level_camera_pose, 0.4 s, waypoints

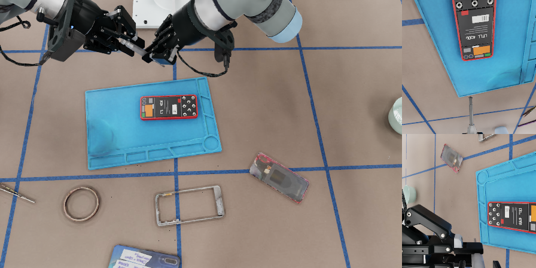R -119 585 474, 70 71 4, -71 70 -4, 35. L -89 606 469, -70 71 -4, -4 -9 -100, 14. Camera 805, 5 91 41, 100 -5 0
R470646368570571504429570496035 L478652367430571496496491400014

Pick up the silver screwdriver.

R471646367570571504431569478034 L477651367429571496506500400000
